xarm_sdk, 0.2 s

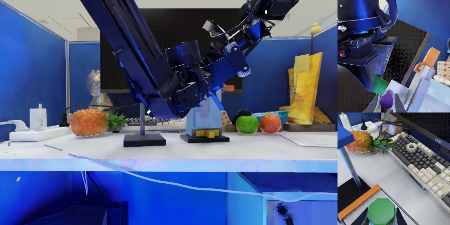R 572 -126 231, 54 73 -42, 81 -59 1, 24. L 495 -130 193, 85 -42 33, 9 -50 -86, 12. Camera -38 -13 99, 100 0 -2, 0 -100 -1
right.set_servo_cartesian([571.8, -125.6, 230.8, 179.1, -65.1, 54.6])
right.set_gripper_position(229)
left.set_servo_cartesian([495.0, -130.0, 193.4, -68.9, -22.6, -124.7])
left.set_gripper_position(118)

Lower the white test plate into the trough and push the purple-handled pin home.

right.set_servo_cartesian([572.0, -125.6, 231.0, 179.0, -65.1, 54.8])
right.set_gripper_position(123)
left.set_servo_cartesian([503.0, -128.9, 193.5, -68.7, -22.7, -124.8])
left.set_gripper_position(11)
